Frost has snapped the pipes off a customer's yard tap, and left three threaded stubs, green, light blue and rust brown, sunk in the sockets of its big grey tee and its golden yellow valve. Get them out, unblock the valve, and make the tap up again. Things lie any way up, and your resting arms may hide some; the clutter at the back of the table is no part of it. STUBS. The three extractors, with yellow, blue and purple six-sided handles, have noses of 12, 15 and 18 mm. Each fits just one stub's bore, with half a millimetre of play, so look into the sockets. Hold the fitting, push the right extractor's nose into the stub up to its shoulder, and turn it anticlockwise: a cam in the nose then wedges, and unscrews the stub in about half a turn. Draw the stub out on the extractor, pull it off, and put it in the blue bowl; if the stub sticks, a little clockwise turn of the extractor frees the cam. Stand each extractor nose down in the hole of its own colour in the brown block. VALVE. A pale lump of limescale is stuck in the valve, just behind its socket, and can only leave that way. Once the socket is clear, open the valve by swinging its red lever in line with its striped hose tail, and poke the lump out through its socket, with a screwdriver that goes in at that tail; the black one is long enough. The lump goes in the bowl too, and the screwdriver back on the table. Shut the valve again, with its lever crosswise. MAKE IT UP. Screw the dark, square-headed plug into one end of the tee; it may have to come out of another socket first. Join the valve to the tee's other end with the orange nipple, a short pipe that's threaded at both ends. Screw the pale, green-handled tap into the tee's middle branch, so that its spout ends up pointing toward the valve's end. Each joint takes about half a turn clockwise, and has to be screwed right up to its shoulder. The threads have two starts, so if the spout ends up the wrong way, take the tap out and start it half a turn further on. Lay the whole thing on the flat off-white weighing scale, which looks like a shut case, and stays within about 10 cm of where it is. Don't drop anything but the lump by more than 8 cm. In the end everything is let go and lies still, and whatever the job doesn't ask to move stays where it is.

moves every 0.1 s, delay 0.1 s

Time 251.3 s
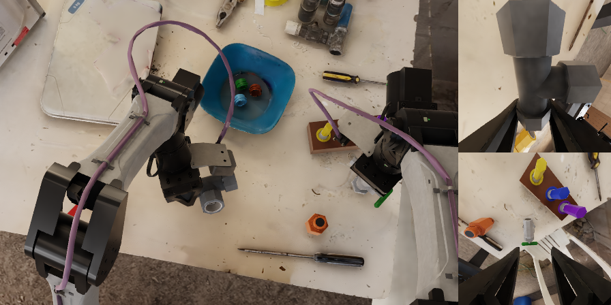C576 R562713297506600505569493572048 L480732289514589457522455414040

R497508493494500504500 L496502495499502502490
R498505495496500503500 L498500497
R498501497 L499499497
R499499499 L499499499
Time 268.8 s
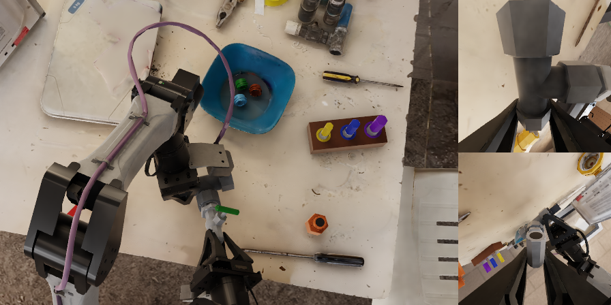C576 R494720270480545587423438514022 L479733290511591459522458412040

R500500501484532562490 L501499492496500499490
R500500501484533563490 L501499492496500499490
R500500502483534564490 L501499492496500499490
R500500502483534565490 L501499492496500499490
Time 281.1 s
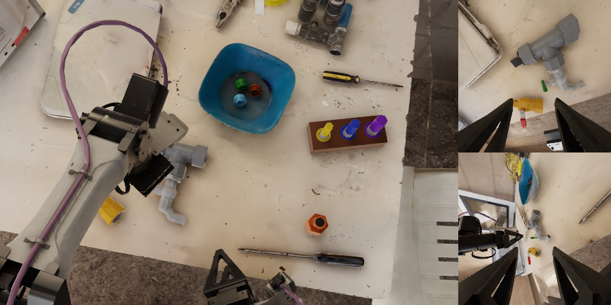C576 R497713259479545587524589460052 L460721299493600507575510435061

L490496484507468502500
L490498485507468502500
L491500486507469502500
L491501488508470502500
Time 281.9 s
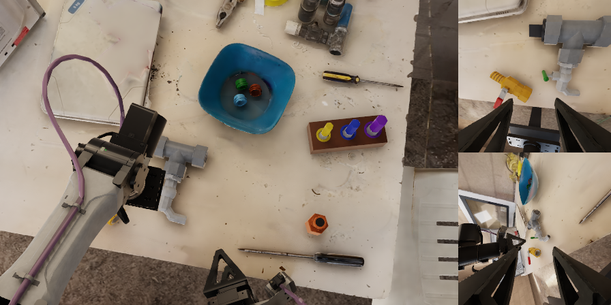C576 R497713259479545587524589460052 L455723290487599508598514486061

L491502492512469501500
L491503492511470501500
L490503492511470500500
L489503492512469500500
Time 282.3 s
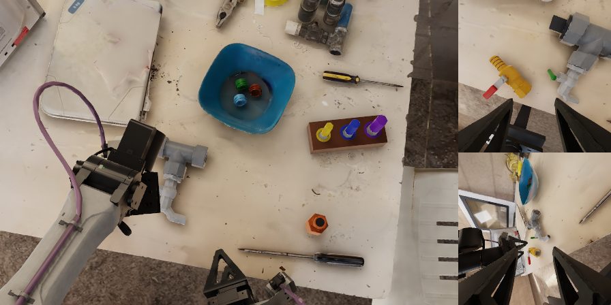C576 R497713259479545587524589460052 L454724286485598511598514514061

L489504491512469500500
L489504491513469500500
L489504492512470500500
L489503493512472501500
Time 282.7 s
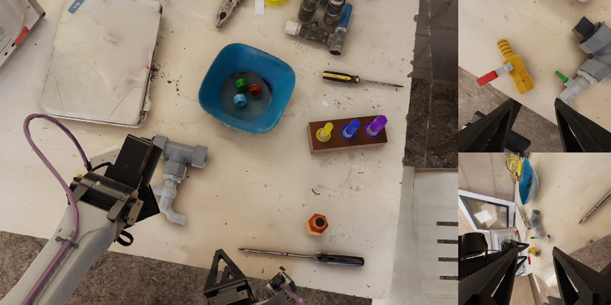C576 R497713259479545587524589460052 L451727282483597514591510541061

L491502496511476501500
L491502496510479501500
L491502495509480501500
L490502495509481501500
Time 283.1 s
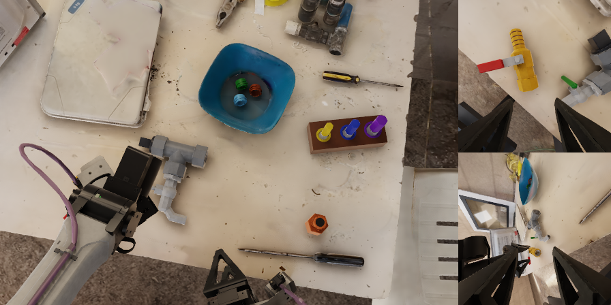C576 R497713259479545587524589460052 L450728280481597517580506560061

L491501495508483501500
L491501496508485502500
L493500498506490502500
L493499499505493502500
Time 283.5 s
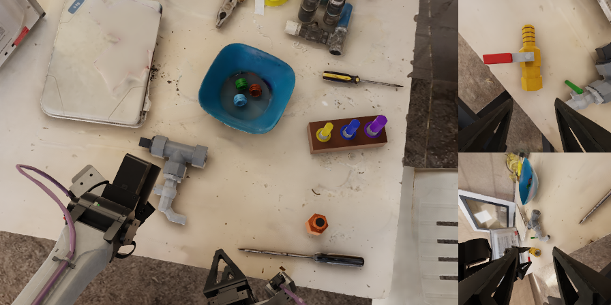C576 R497713259479545587524589460052 L449729279479596518571502571061

L494498500504496503500
L494498499504497503500
L493499499503497503500
L493499499503498503500
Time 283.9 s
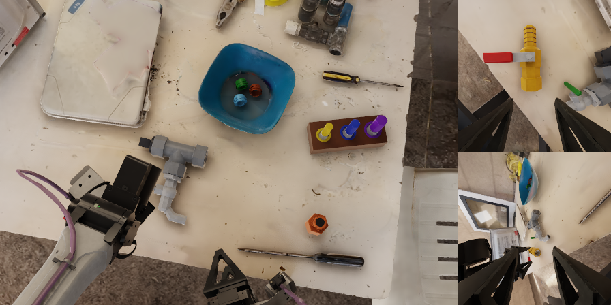C576 R497713259479545587524589460052 L449729279479596519568500573061

L495499499502498503500
L496499500
L498499500
hold
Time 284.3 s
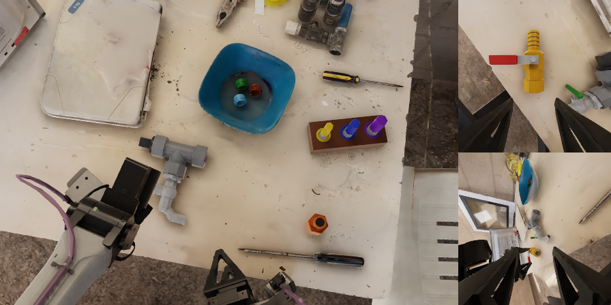C576 R497713259479545587524589460052 L448729279477595521567500574061

hold
hold
hold
L499508501
L497515503
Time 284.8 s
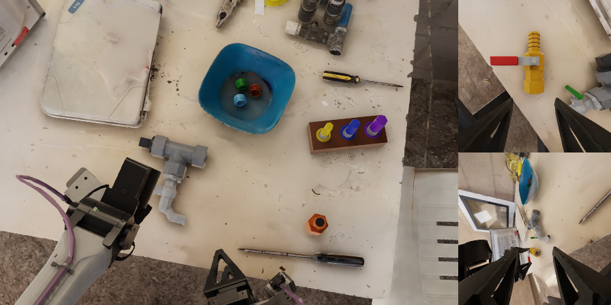C576 R497713259479545587524589460052 L447729279476595521567500575061

L495522504
L495523507500500500500
L496520508
L497516510
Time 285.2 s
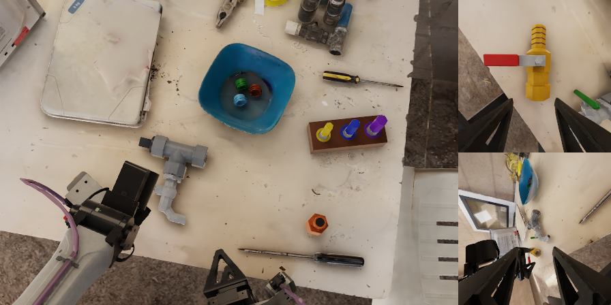C576 R497713259479545587524589460052 L446735278475595520566501575061

L498513509
L497512507
L498512506
L498510504
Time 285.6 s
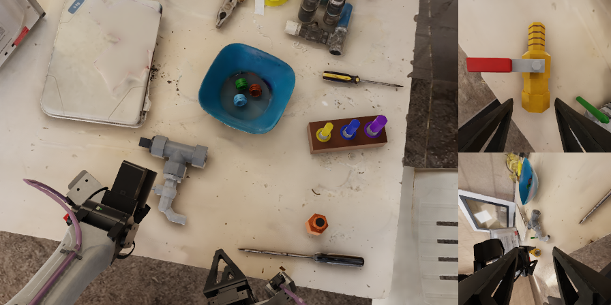C576 R497713259479545587524589460052 L445738280476595521566500575061

L498510504
L497510504
L497509503
L498507502
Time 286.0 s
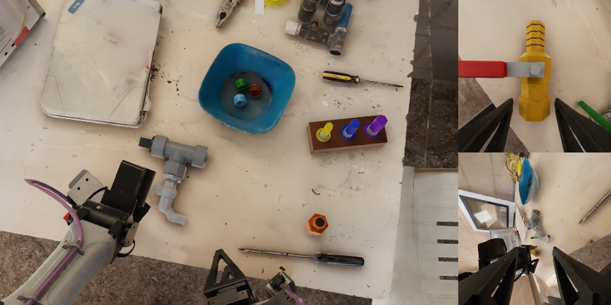C576 R497713259479545587524589460052 L445741281476594522566499575061

L499504502
L499504501
L499504500
L499504500
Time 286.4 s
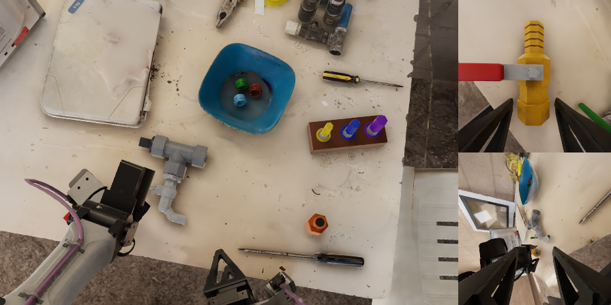C576 R497713259479545587524589460052 L445741282476594523566499575061

L499503499
hold
hold
hold
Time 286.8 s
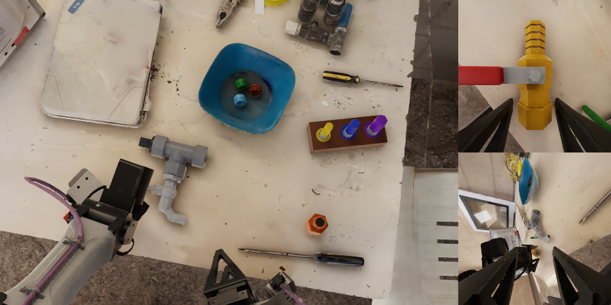C576 R497713259479545587524589460052 L444742281475594522567500575061

hold
L501501499500500499460
L501500500500499499460
L501500500500499500460
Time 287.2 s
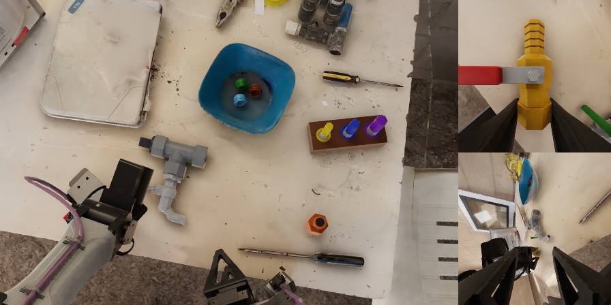C576 R497713259479545587524589460052 L444742282476595522567500574040

L500500499500499500461
L500500499500500500461
L500500500500500500461
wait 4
R500499500500500500460 L500491500
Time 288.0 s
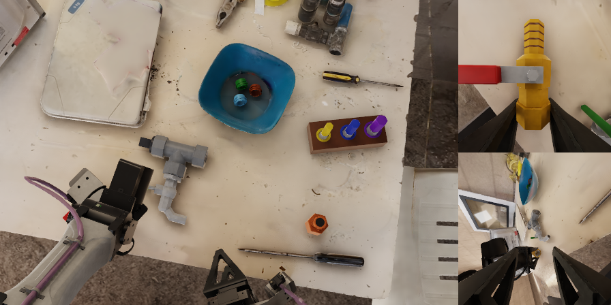C576 R497713259479545587524589460052 L444742282476595522567500574040

R500500500500500500460 L500483500
R500499500500500499473 L501471501
R500499500500500499493 L502460505
R499499503499499497500 L505458513504505500490
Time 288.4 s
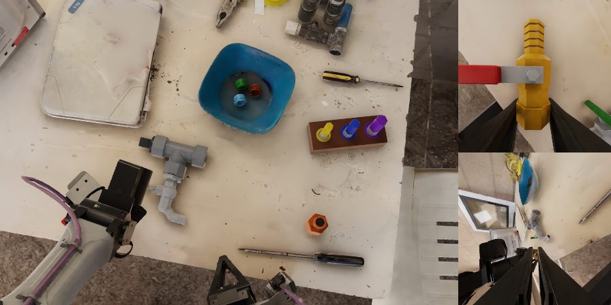C576 R497713259479545587524588460005 L444740279476595518567503574040

R497498505498498495500 L507463516505509500490
R494497507497497492500 L511473517505515500490
R491495509497496490500 L514478519506519500490
R490494510497495489500 L519478524508523500490
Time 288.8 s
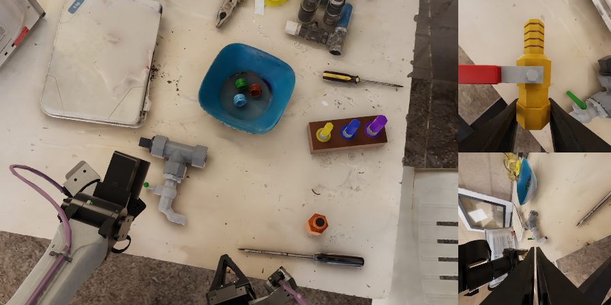C576 R497714260480548585530586458002 L446732282479595521572501570040

R492496510496494488500 L522474530511525500490
R494496511496494488500 L525471535514526499490
R494496511495494488500 L526468538516527499490
R494496511495494488500 L527467538517527499490
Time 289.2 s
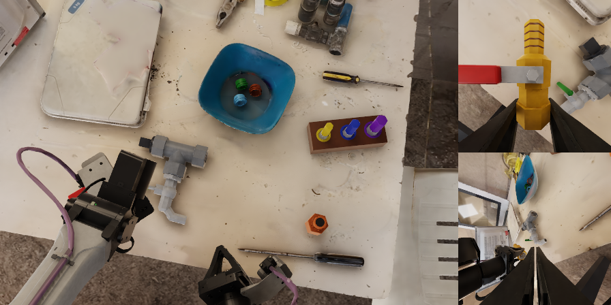C576 R496713264483554583540580456002 L451730285484595526586500552040

R494496511495493488500 L528465538517527499490
R496496511495493488500 L529464537518527499490
R497496511495493488500 L529463537518527499490
R498495511494494489500 L529464536519527500490
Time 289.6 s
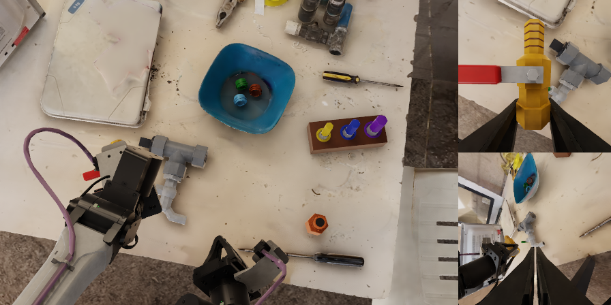C576 R495712268486560579551572454002 L456726289492593535596497529040

R498495511494494489500 L529464535519527500490
R499494512494494490500 L529464534520526500490
R500495512494493490500 L529464533520526500490
R502494512494493490500 L529465533520525500490
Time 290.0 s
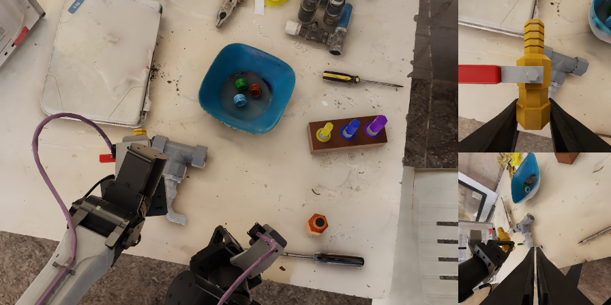C576 R496711272490566574560564452002 L462724293499591541600498505040

R502494512494493490500 L528467531520525500490
R503492513494493491500 L528470530520526501490
R504492515493493491500 L528472528520527501490
R506491515493493491500 L528475526520528502490
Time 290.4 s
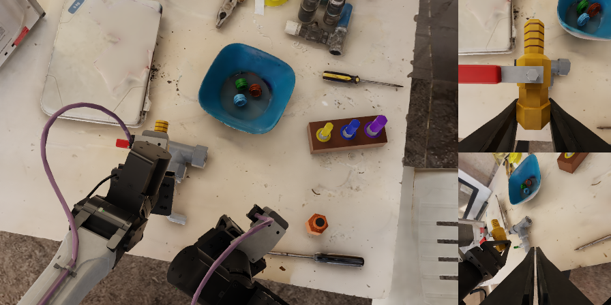C576 R498710276493571570567555450002 L467722296507588547598502482040

R506491515493493491500 L527479523519529503490
R507490514492493491500 L527481521519529504490
R508490514492493492500 L527482520520529504490
R510490514492493493500 L527484519520528503490
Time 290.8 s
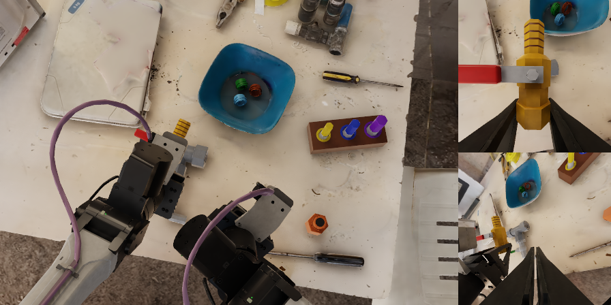C576 R501707282497577563574544449002 L471722298515585551589511455040

R511491512492492493500 L526485519520528503490
R511491512492492493500 L526485518520528503490
R510490512492491494500 L527485518520528504490
R510489511492491495500 L528485517521528504490
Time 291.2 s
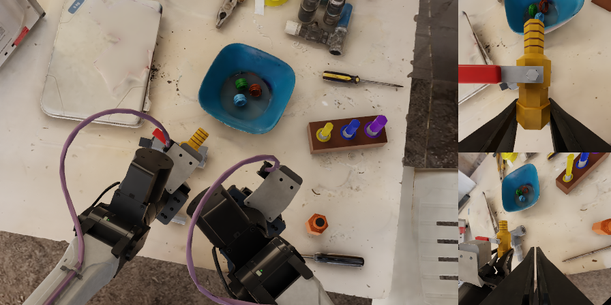C576 R506705286499582558578536450002 L474725297521583552576520438040

R510489510492491495500 L528486516521529504490
R509490509492491496500 L527485515521528503490
R508492508492491497500 L526484515521527502490
R508493506492491497500 L527482515521526502490
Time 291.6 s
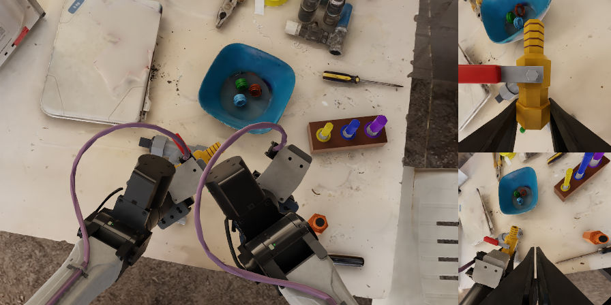C576 R510702290500586551583529452002 L477729296527581552556531423040

R507492506492491498500 L528482514522526502490
R505492506492491498500 L529482513522526502490
R505492506492491499500 L528483512521526501490
R503494504492490499500 L528482512521525501490
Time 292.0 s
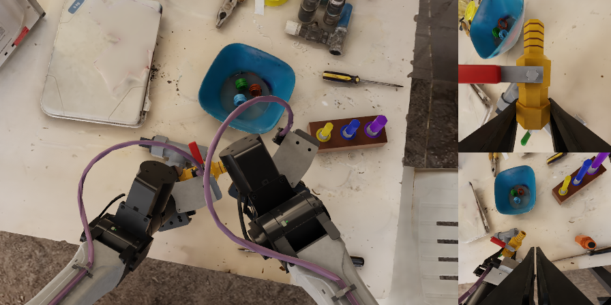C576 R513701293499590544586523455002 L480731295533579552535541416040

R502495503492490500500 L528481512521525501490
R499496502492489501500 L530480511522525501490
R498497502492489501500 L531479511522526501490
R495499501491488501500 L531478511523525501490
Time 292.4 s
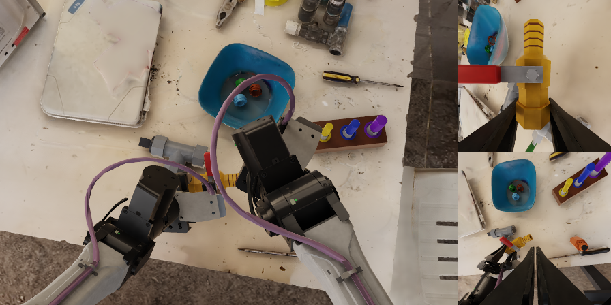C576 R515700294496593536590519460002 L483734294538577552513551415040

R493500500490487502500 L531477512524525501490
R491501499490487503500 L532476512524525501490
R490502497490487503500 L532476513524524502490
R489503496490487503500 L532474514524523501490
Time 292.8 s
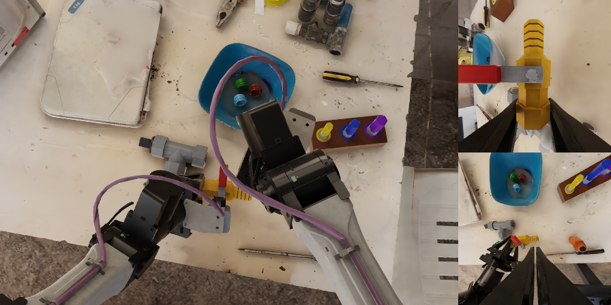C576 R514701295492596527594516469002 L487735293543574551490561421040

R488503496490487504500 L532474514524522501490
R488503496490487504500 L531474515525522501490
R489503496490488505500 L531474515524521501490
R491501497493490504500 L527473515521517499490
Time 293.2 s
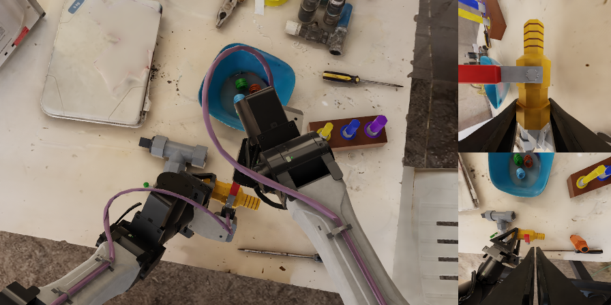C576 R511703294488598516596516478002 L491735293547571552470568433040

R493501496494492504500 L527471514520515497490
R493500497494493504500 L527470515520514496490
R493500498494493504500 L528470515520514496490
R494500499495495504500 L525471514517511495490
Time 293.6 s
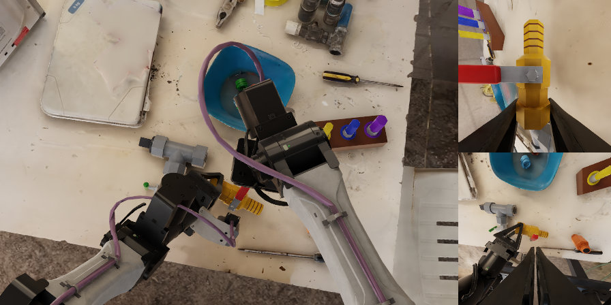C576 R510704294484598509597517484002 L494735294549569553458572445040

R495500498496496503500 L524469514516510494490
R495499498496496503500 L524468515516509494490
R496498500497497503500 L523469514515508493490
R496498500498498502500 L522470514513506492490
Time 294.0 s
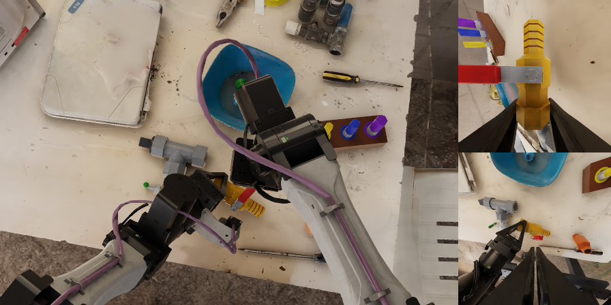C576 R509705293483598505598518488002 L495734294551568553452574453040

R497498500 L520471514511505491490
R497498500 L520471514511504491490
R497498501 L520471513510504491490
L519471513510503490490
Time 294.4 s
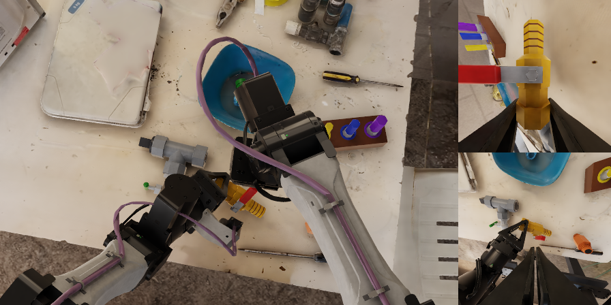C576 R508705293482598504598519488002 L496734295551567554450574455040

L518472513509503491490
L515475512508502492490
L511480510507501494490
L506488505504501496490
